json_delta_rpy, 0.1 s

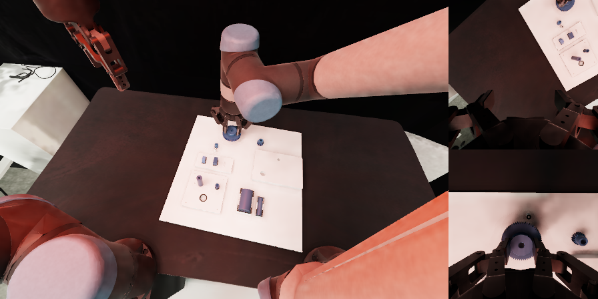R 404 0 57, 0 0 -100, -17 -99 0, 31. L 332 248 309, 2 1 -100, -67 -74 -2, 85. Camera 26 23 548, 52 0 -85, 3 -100 2

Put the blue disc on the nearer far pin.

{"right": {"grip": 0.00}}
